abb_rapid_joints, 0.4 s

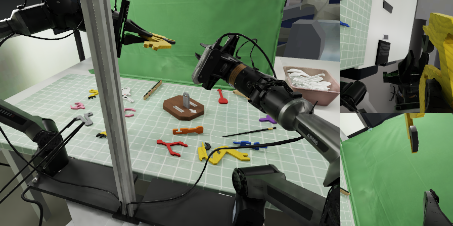R joints 24 35 -26 -65 -25 -2, 190 -120 358, 68 72 12, 20 -35 91, 24. L joints -37 55 -63 -50 43 -43, 169 28 391, 34 -90 -28, 15 -25 96, 8. Camera -390 -207 531, 81 25 -54, 29 -96 0
T_ROB_R: MoveAbsJ [24.1,34.8,-26.4,-65.2,-25.4,-2.4], vmax, fine, tool0;
T_ROB_R: g_MoveTo 24.3;
T_ROB_L: MoveAbsJ [-37.1,55.0,-62.7,-50.1,43.4,-43.1], vmax, fine, tool0;
T_ROB_L: g_MoveTo 8.0;

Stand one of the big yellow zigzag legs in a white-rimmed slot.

T_ROB_R: MoveAbsJ [27.4,41.4,-30.0,-66.0,-34.3,-8.2], vmax, fine, tool0;
T_ROB_R: g_MoveTo 22.9;
T_ROB_L: MoveAbsJ [-37.0,54.5,-62.8,-49.6,42.9,-43.2], vmax, fine, tool0;
T_ROB_L: g_MoveTo 0.0;
